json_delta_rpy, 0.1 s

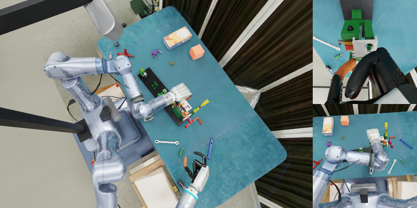R 302 -358 301, 10 100 0, 100 -10 0, 39, tips -39 91 118, -59 124 141, -43 77 79, -57 76 66, -73 78 56. L 436 -109 202, 7 -49 -87, 99 11 1, 35, tips 14 92 122, 35 128 142, 30 83 80, 44 81 69, 59 84 56. Camera 197 -224 1051, 12 20 -97, 87 -50 0

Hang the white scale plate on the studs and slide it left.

{"right": {"grip": 0.42}, "left": {"position": {"x": 0.0, "y": 0.0, "z": -0.9}, "grip": 0.00}}
